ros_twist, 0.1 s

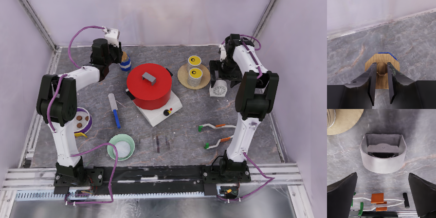R 407 -338 96, 16 1 -99, -4 -100 -2, 87. L 581 164 141, 91 -26 -33, -28 -96 -1, 19. Camera -150 -31 903, 47 -2 -88, -2 -100 1

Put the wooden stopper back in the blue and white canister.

right_twist: {linear: {x: 0.000, y: 0.000, z: 0.000}, angular: {x: 0.00, y: 0.00, z: 0.00}}
right_gripper: {position: 0.087}
left_twist: {linear: {x: 0.017, y: -0.007, z: -0.014}, angular: {x: 0.00, y: 0.00, z: 0.00}}
left_gripper: {position: 0.000}
